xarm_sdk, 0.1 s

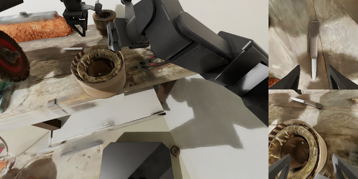R 522 69 160, 41 55 -73, 52 -80 -31, 69. L 694 250 101, 0 0 -100, -100 -5 0, 46. Base. Camera 217 26 392, 50 -1 -86, -1 -100 1
right.set_servo_cartesian([522.2, 69.2, 159.8, -156.7, -37.4, 18.4])
right.set_gripper_position(586)
left.set_servo_cartesian([694.2, 249.6, 100.6, -179.9, -0.1, -87.1])
left.set_gripper_position(390)
base.move(0.0, 0.0, 0.0)

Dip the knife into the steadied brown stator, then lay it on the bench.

finish()
